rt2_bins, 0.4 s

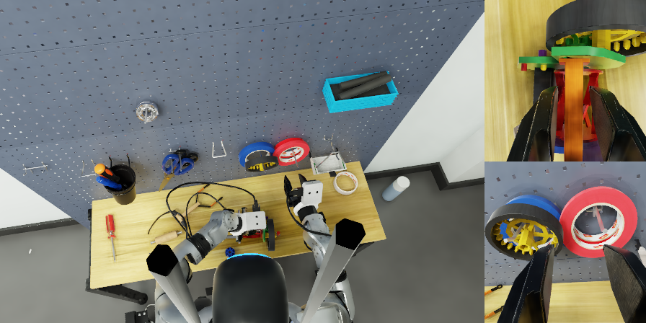R 371 -148 249, 96 19 -19, 16 -97 -16, 38. L 285 -40 76, 12 -55 -82, -99 -3 -13, 24. Camera 6 17 1128, 43 -3 -90, -4 -100 1

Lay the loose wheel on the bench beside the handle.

0 120 134 126 128 127 127 154 125 147 152 118 135 131 178
